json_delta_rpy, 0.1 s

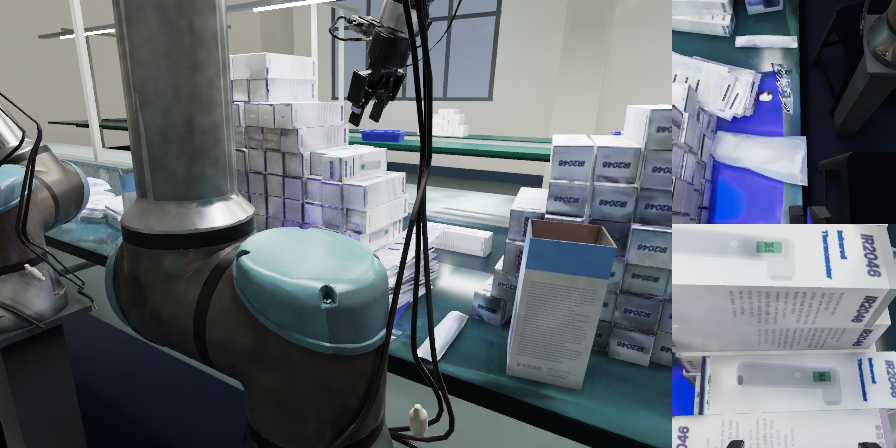R 516 -54 303, 11 42 -90, 99 -11 7, 63. L 260 94 443, 0 -34 -94, -100 0 0, 6. Camera -245 -486 347, 80 53 -29, 55 -84 0

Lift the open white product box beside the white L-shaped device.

{"right": {"position": {"x": -32.0, "y": 10.4, "z": 5.4}, "rotation": {"roll": 2.1, "pitch": -0.3, "yaw": -0.2}, "grip": 0.71}, "left": {"grip": 0.07}}
